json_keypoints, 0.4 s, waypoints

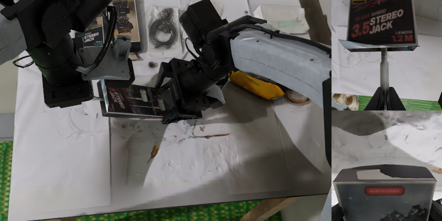R 301 -42 56, -13 55 -83, -98 -20 2, 70. L 268 110 172, 3 -6 -100, -98 -18 -2, 7. Camera 5 -2 713, 39 -6 -92, -3 -100 5
{"right": {"points": [316.6, -108.1, 155.4, 345.1, -32.9, 55.5, 256.9, -51.3, 57.2]}, "left": {"points": [265.0, 117.0, 292.0, 254.7, 107.7, 172.1, 281.6, 112.6, 172.5]}}

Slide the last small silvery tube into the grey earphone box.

{"right": {"points": [316.7, -108.2, 155.3, 343.1, -33.5, 55.5, 259.1, -50.9, 57.1]}, "left": {"points": [268.4, 97.2, 278.4, 260.9, 87.3, 158.5, 284.7, 91.6, 159.0]}}
